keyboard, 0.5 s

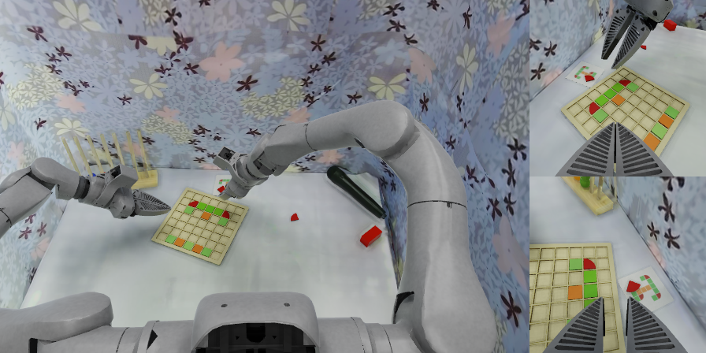R -103 922 740, -39 85 35, 47 -14 87, 32. L -271 909 662, 66 70 26, 37 0 -93, 0. Camera 998, 1 75 66, 100 -2 0

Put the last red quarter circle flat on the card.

R> d22 r9 w17 i6 q25 l2 z2
